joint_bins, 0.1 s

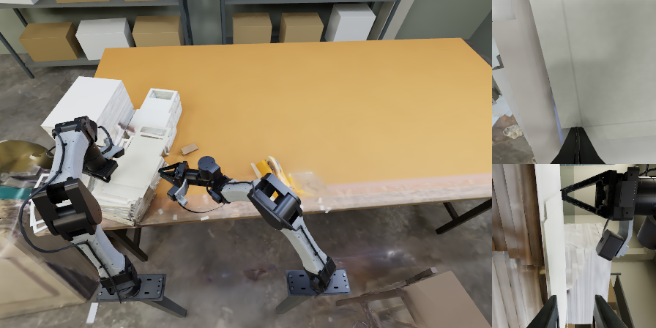R joints 49 133 85 47 -31 -90, 342 222 171, 16 99 -1, 1 1 100, 25. L joints 17 107 100 -84 -3 36, 326 417 163, -3 4 -100, -32 -95 -3, 0. Camera -157 -36 947, 57 -4 -82, -3 -100 3

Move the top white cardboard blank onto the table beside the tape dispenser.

128 128 128 128 128 128 62 129 119 124 132 132 122 93
